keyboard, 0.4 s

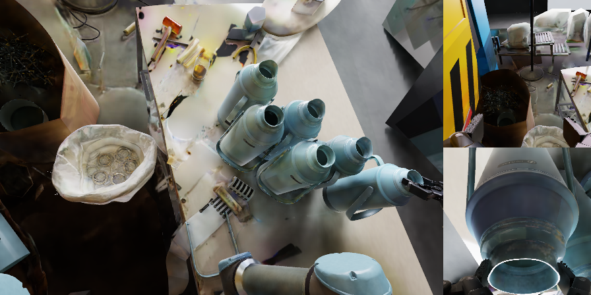R 845 628 168, -7 79 61, -99 0 -11, 73. L -236 305 -50, -27 55 79, 96 10 26, 87. Camera 1579, 26 91 32, 96 -27 0

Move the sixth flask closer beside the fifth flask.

R> a82 f1 s41 e30 x40
